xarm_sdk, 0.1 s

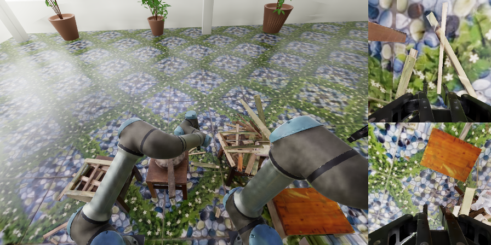R 359 -764 531, 16 7 -99, -35 94 1, 24. L 644 -108 93, -15 -17 -97, 98 13 -17, 30. Camera -84 -8 1150, 69 0 -73, -3 -100 -3
right.set_servo_cartesian([359.1, -764.0, 531.0, 179.5, 9.9, -159.7])
right.set_gripper_position(238)
left.set_servo_cartesian([644.0, -107.9, 93.3, -170.2, 8.6, 99.2])
left.set_gripper_position(295)

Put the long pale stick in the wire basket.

right.set_servo_cartesian([359.1, -763.9, 531.0, 179.5, 9.9, -159.8])
right.set_gripper_position(242)
left.set_servo_cartesian([653.7, -106.7, 61.1, -170.2, 7.2, 100.1])
left.set_gripper_position(292)
